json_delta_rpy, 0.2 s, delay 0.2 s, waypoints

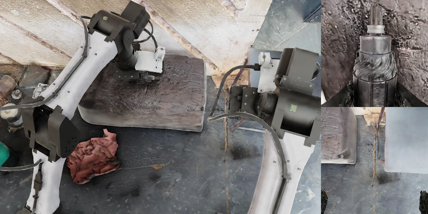R 271 -270 318, 48 2 -88, -1 -100 -2, 94. L 407 30 178, 12 -11 -99, -99 -5 -11, 40. Camera -55 -81 963, 42 3 -91, 7 -100 0

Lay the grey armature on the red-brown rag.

{"right": {"position": {"x": 0.0, "y": 0.0, "z": 0.1}}, "left": {"position": {"x": -13.1, "y": 6.4, "z": 42.4}, "rotation": {"roll": -2.2, "pitch": -4.7, "yaw": 0.0}, "grip": 0.00}}
